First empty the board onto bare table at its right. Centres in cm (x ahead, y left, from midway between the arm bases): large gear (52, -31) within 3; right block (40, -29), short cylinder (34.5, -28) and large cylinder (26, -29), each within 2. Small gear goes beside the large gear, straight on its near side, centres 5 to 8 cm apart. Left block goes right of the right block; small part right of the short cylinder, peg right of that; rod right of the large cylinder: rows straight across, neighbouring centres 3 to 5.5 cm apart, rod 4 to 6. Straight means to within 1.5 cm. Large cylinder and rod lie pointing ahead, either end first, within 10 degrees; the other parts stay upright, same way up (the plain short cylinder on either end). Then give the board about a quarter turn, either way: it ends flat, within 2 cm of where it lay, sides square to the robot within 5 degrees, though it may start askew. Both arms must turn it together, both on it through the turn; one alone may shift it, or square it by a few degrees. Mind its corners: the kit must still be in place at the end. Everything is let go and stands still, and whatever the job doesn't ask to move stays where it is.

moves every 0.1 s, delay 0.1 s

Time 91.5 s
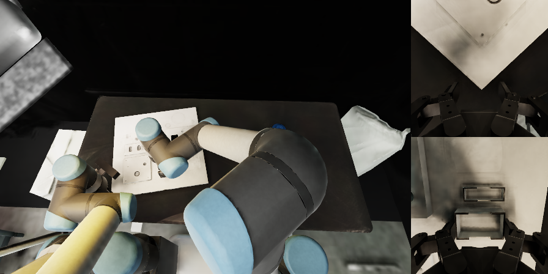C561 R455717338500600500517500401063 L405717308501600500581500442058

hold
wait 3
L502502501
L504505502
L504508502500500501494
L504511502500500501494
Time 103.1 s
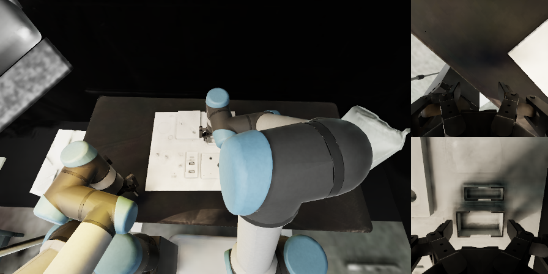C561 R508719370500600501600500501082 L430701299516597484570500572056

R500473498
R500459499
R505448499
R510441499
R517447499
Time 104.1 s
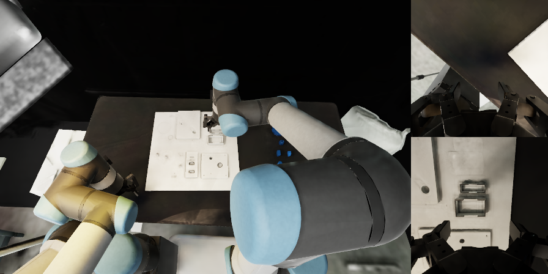C561 R514699370500600501600500501085 L430701299516597484570500572056

R505498499
R503499499
R502500499
R501500498
R501500499
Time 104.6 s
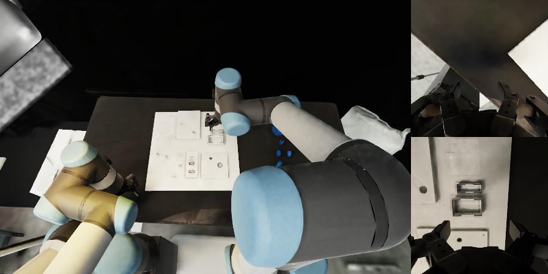C561 R515698370500600500600500501085 L430701299516597484570500572056

hold
hold
hold
hold
hold
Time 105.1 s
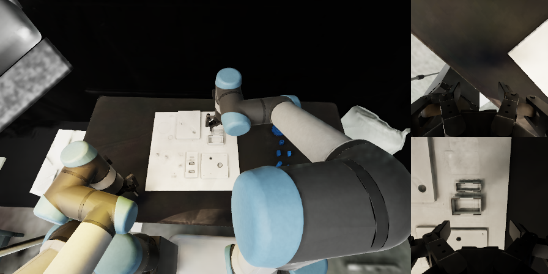C561 R516698369500600500600500501085 L430701299516597484570500572056

hold
hold
hold
hold
hold
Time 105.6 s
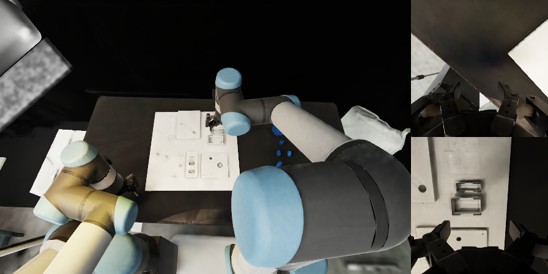C561 R516698369500600500600500501085 L430701299516597484570500572056

hold
hold
hold
hold
hold
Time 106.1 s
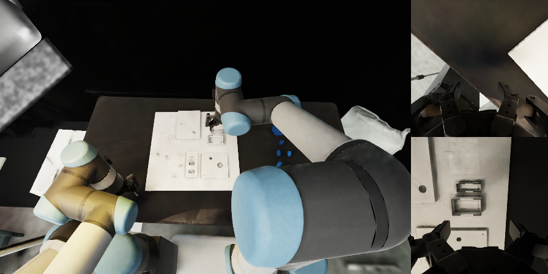C561 R516698369500600500600500501085 L430701299516597484570500572056

done
